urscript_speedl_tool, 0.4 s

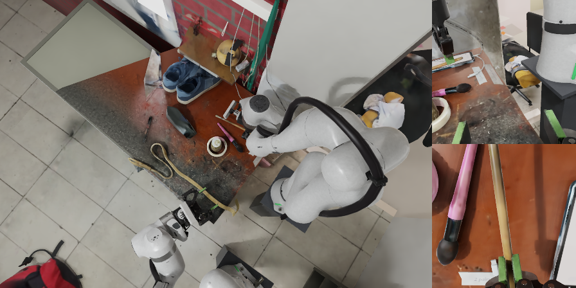R 157 1302 372, 0 100 0, 45 0 89, 8. L -10 1226 72, 80 24 56, 57 -1 -82, 77. Camera 1373, 1 97 23, 100 -1 0

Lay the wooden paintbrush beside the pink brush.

speedl(in_tool([-0.019, 0.044, 0.068, 0.00, 0.00, 0.02]), a=5) # right
rq_move(255) # right
speedl(in_tool([0.000, 0.000, 0.000, 0.00, 0.00, 0.00]), a=5) # left
rq_move(32) # left
